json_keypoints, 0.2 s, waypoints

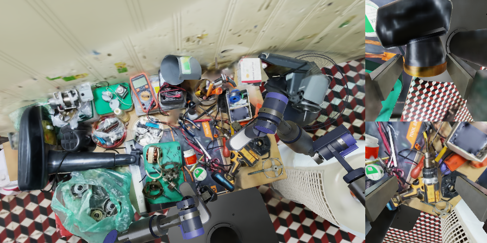R 466 -163 219, 0 0 -100, 34 -94 0, 73. L 256 61 124, -22 -16 -96, -94 -24 25, 53. Camera 461 77 1141, 14 -5 -99, -31 -95 0
{"right": {"points": [465.7, -164.0, 338.7, 450.4, -119.9, 218.8, 482.1, -207.1, 218.6]}, "left": {"points": [282.2, 80.3, 240.0, 222.0, 52.6, 133.6, 290.2, 70.1, 115.3]}}

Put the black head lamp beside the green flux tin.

{"right": {"points": [465.5, -164.0, 336.1, 449.8, -120.3, 216.2, 481.2, -206.8, 215.9]}, "left": {"points": [290.1, 73.3, 219.9, 232.8, 45.5, 112.8, 295.2, 61.4, 96.0]}}
